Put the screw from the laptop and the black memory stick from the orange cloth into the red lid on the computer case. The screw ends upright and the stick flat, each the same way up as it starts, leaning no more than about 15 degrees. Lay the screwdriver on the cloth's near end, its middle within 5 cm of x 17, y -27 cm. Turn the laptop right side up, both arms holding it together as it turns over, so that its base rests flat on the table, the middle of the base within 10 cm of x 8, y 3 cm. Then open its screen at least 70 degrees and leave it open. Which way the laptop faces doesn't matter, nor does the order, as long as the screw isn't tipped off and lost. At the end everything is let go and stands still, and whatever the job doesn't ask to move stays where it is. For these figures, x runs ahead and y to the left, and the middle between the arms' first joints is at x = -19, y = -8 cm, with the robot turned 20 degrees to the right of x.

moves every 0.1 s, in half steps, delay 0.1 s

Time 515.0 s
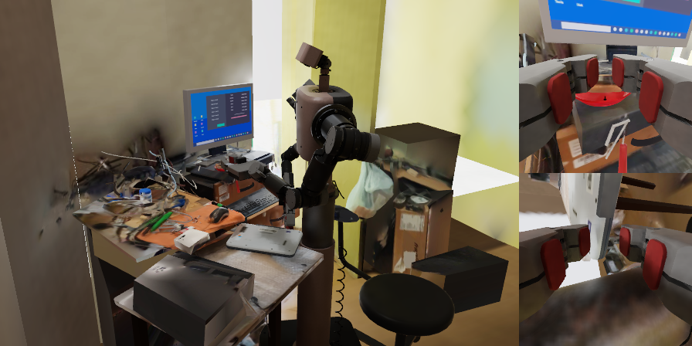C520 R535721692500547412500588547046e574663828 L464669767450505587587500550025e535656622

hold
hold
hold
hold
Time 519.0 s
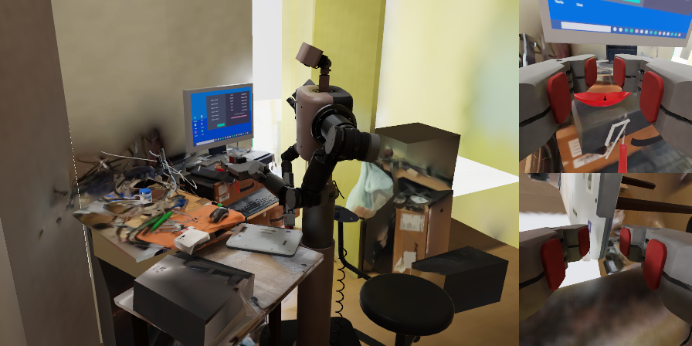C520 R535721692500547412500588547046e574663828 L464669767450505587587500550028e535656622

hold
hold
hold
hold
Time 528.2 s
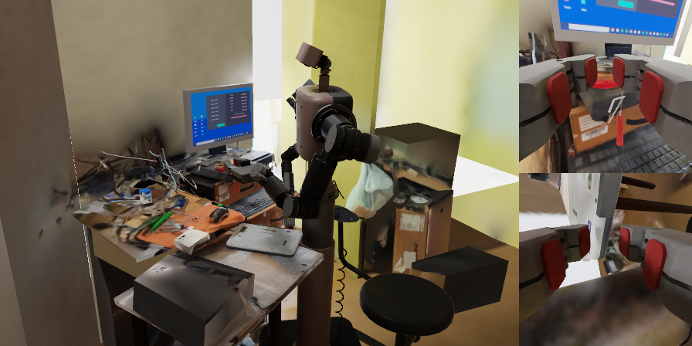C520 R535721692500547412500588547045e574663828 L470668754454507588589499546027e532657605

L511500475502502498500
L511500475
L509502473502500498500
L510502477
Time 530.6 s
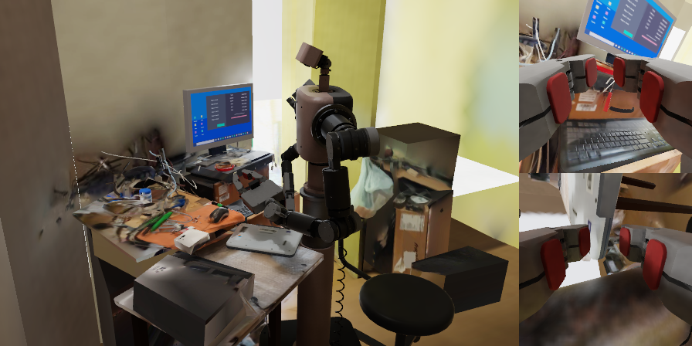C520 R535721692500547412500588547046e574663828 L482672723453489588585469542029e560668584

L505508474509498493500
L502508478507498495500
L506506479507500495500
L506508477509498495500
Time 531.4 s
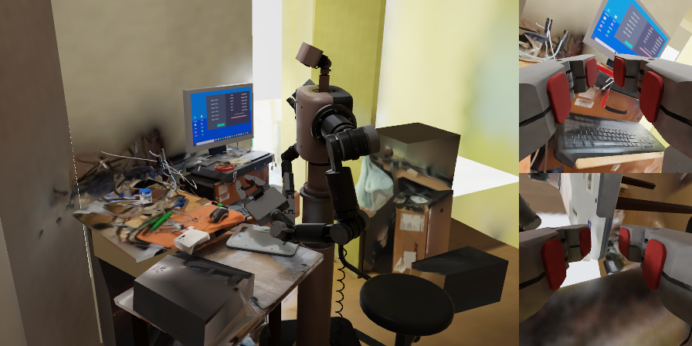C520 R535721692500547412500588547045e574663828 L485676712451482585581456538028e570669583

L504506478507498495500
R500500496 L504506478505500494500
R501500492500498500505 L506506477507500495500
R501500492500498500508 L507508475507500493500e524500503
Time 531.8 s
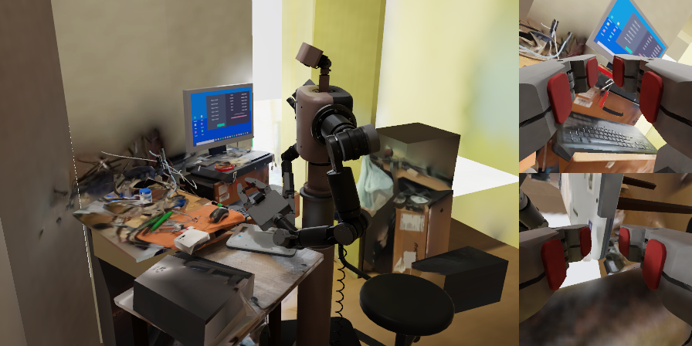C520 R535721692500547411500589547043e575663828 L486676708449479584579451536026e573669583

R499502492 L507508475507500493500e526500503
R501502490 L507506475507498493500
R501500492 L507506475507498493500
R501500492 L509506475507500493500
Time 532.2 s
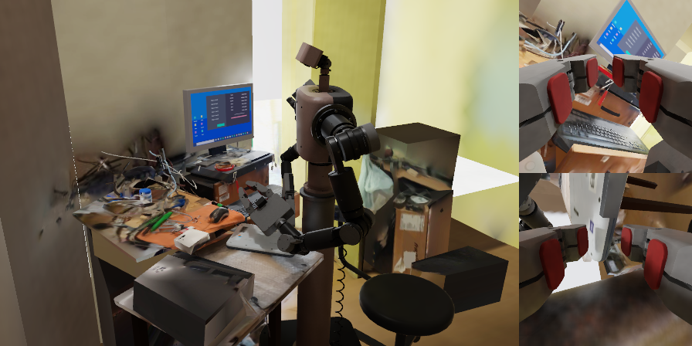C520 R535721690501546411499589546050e574664826 L488678702448477582576444533025e578669583

R503500494 L504506482505500494500
R501500494500500500510 L504504482503500494507
R501500492500500500510 L508504477503502492506
R503502492 L511506475503502492500
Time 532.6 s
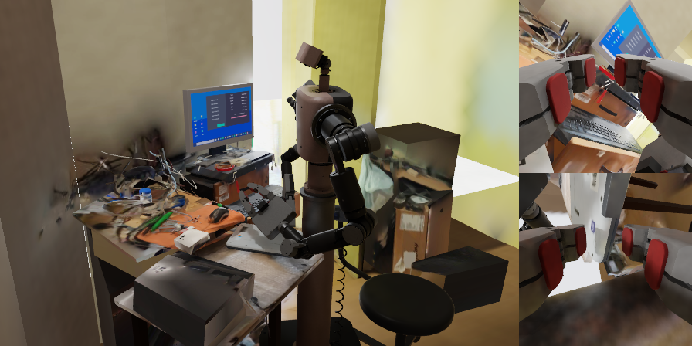C520 R535721688501546411499589546056e574664825 L490679697447477581573439531030e580668581

R501502492 L509506475503502492500e519494488
R501500492 L509506475503502490500e521492488
R501500492 L509506475501502490500
R501502492 L511506475501502492500
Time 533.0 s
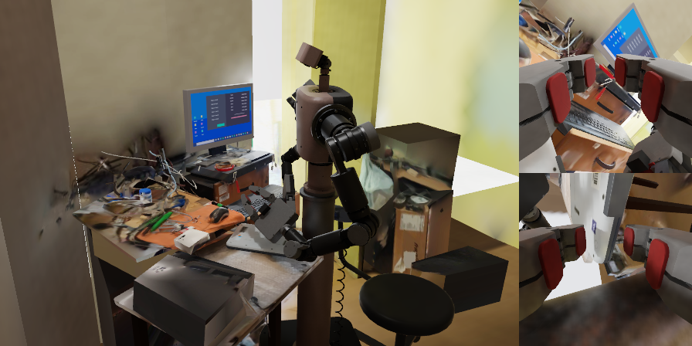C520 R535721687501547411499589547057e575665823 L491680692446478582569434528032e582667578

R501500492 L508504481503500494500
R503500492500498500510 L508506481501502492505
R503502490500498500511 L508504477497504490506
R501502490e512504477 L511504475497506490500e515482469
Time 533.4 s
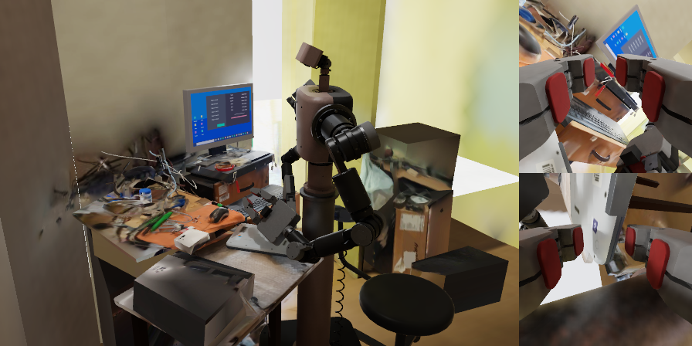C520 R536722685501547412499588547064e575666821 L493681686446482582565429527034e584664572

R501500490e517502476 L513504475497506490500e515482473
R499498490 L509504473497504490500
R501500490 L511504475499504490500
R501500494500500500460 L511504475497506490506
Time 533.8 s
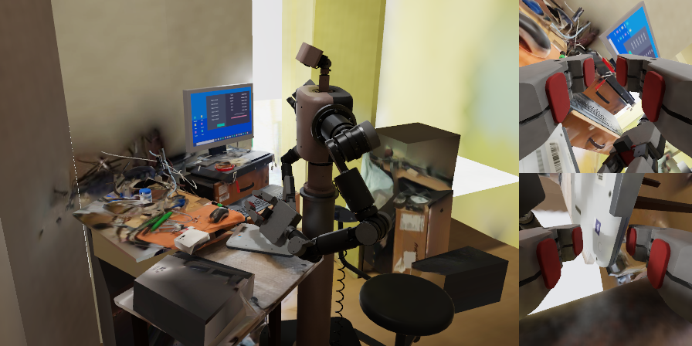C520 R536722683501546411499589546065e576666818 L495682682448487584560424525035e586660566

R500500498500500500460 L511504475495506487505
R500500498500498502480 L513504475493506487500e504470464
R500502498500500500482 L513504475493508489500e503470468
Re509500491 L511502475495506489500
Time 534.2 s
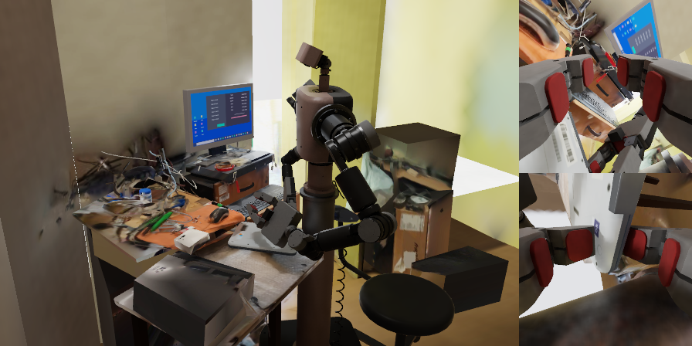C520 R537723682502547412501588547006e576666817 L498682675451495587553419525039e586653556

L511502475495506487505
R498498496 L513504475495506489500
R500500496 L511504475495506489500
R500500496 L511504475495508487500
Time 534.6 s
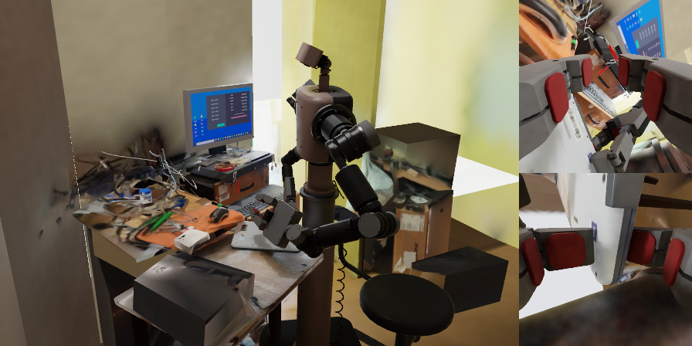C520 R537723682502547412500588547000e577666816 L500683670455502589547416526041e584646549

L511502475493508487500
R500502496 L511504475493506489506e500468480
R501500492 L513504475495506489500e505474486
R501502494 L511502475495506489500
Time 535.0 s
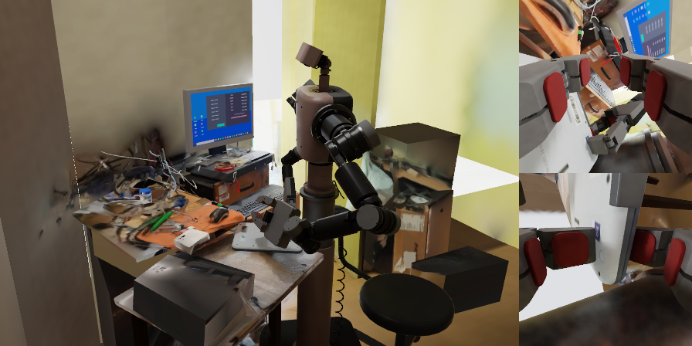C520 R537723681502547412500588547000e577667815 L502684664460510591540412527046e581637543

R501500494 L511504475495506489500
R501502494 L511504475495506487500
R501500492 L509504473493506487505
R499500492 L511504473493508489500e495472489
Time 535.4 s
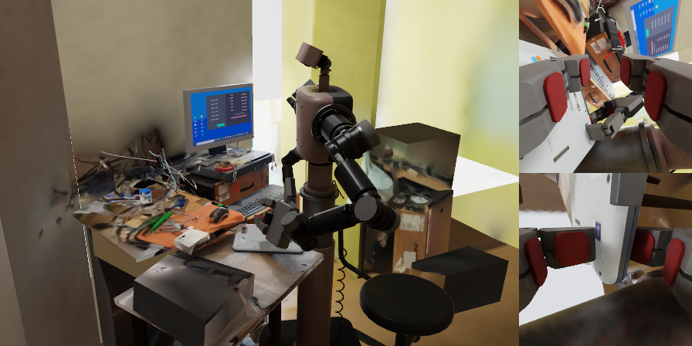C520 R537723680502547412500588547000e577667814 L504685658466517592533410529049e578630539

R499500492 L511502475495508489500e499480494
R499502494 L509502475495506489500
R501500492 L509504475495506487500
R499500492e510500481 L509504475495506487500
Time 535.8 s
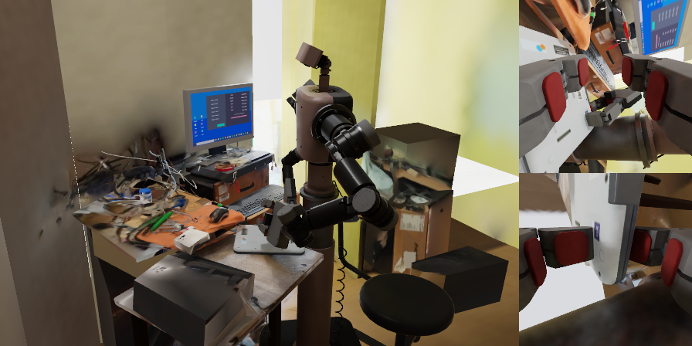C520 R537723678502547412500588547000e578667812 L507685653473523593526408530051e576624537

R501500492e510500481 L509502475495506489505
R499500494 L511502475495506489507e496486498
R501500494 L509504475493506487500e500490498
R501500494 L509504475493506489500
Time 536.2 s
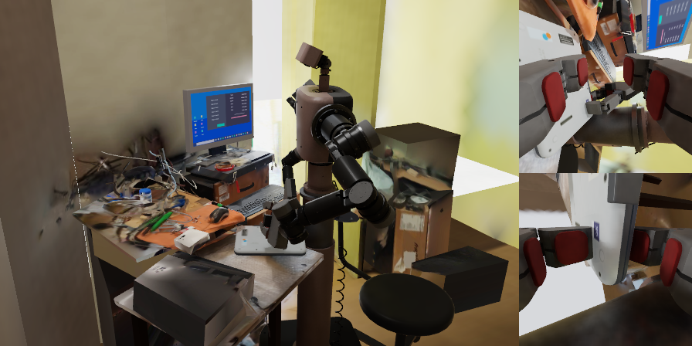C520 R537723677502547412500588547000e579667810 L509685648480529594519407532055e573619535

R500496496 L509502475495506489505
R498494496498500498500 L509502475495506489505
R498496498496500496500 L509502475495508489500
R496494498 L509502475495508487500
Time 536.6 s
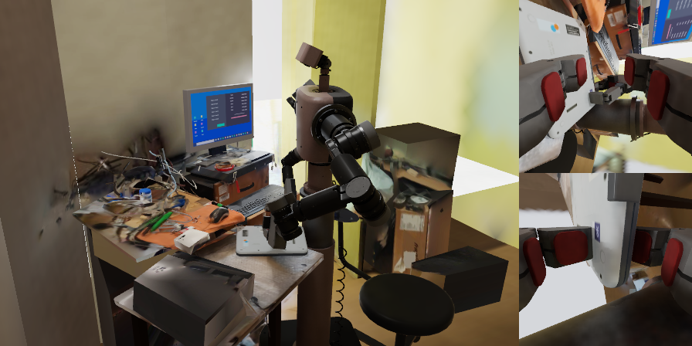C520 R537722676503547412500588547000e578668809 L511686643486533593513407535057e571615535

R498496498498500498500 L507502475495506489500
R498490496497500494500 L509502475495506489505
R496488496497502492500 L509502475495506489506
R497486494495502491500e501502492 L506502477495506489500
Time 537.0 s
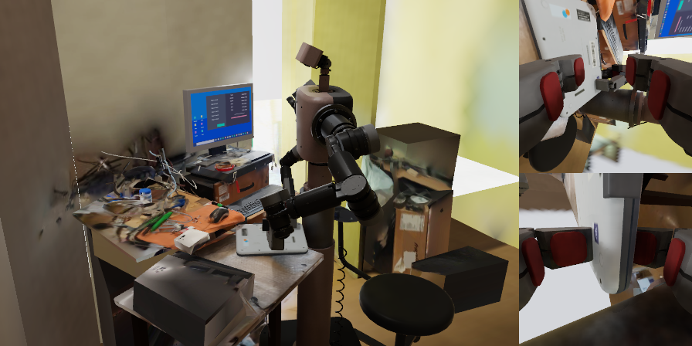C520 R537720675504544410502590544000e576668810 L514687636495538592505408539063e567614535

R497486494495502491500 L506504477495506487500
R494488495497502492500 L506502477495506489500
R494486495497502492500 L506510485497504490515
R495484493495502491500 L505520488499500486515
